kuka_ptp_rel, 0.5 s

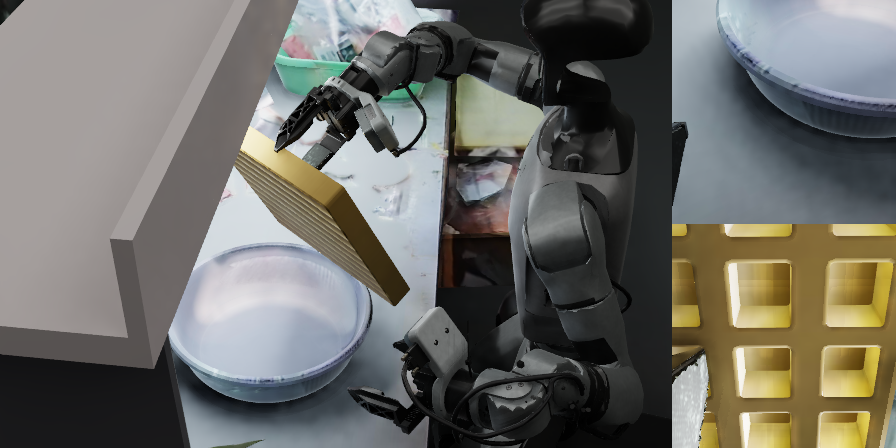R joints -101 -29 55 -4 2 29 46, 312 136 317, 45 76 -48, 25 41 88, 54. L joints 23 20 72 -39 -22 45 -80, 163 284 159, 89 -35 -28, -36 -93 2, 82. Camera -7 999 917, 23 -76 -60, -96 -29 0

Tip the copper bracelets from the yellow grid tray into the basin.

R: PTP_REL {A1 11.31, A2 15.15, A3 7.42, A4 -6.51, A5 -18.32, A6 20.43, A7 -28.41}
R: GRIP(12.8)
